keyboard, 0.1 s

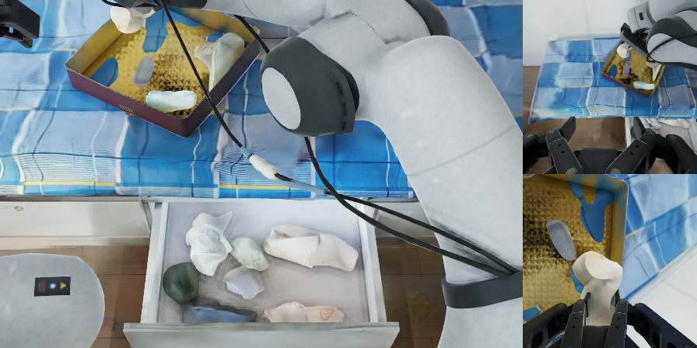R -241 747 924, -31 90 31, -82 -42 39, 36. L -332 508 552, 1 88 48, 100 0 -2, 89. Camera 851, 0 82 57, 100 0 0

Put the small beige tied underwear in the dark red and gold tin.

R> a3 f2 s3 q2 l1 x36
